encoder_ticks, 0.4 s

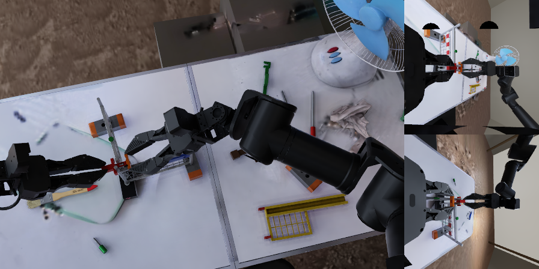R joints -38 -31 51 -93 -25 24 49, 461 81 163, 2 86 -51, 100 -3 -1, 37. L joints -44 53 -55 -75 36 -4 -71, 462 160 174, -2 -86 -51, -100 1 1, 13. Camera 150 21 1112, 32 -11 -94, -33 -94 0
1619,1696,2628,993,1767,2322,2609,37,1543,2649,1426,1199,2454,2004,1244,13

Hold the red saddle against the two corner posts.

1613,1707,2634,998,1771,2327,2605,0,1543,2649,1426,1199,2454,2004,1244,0
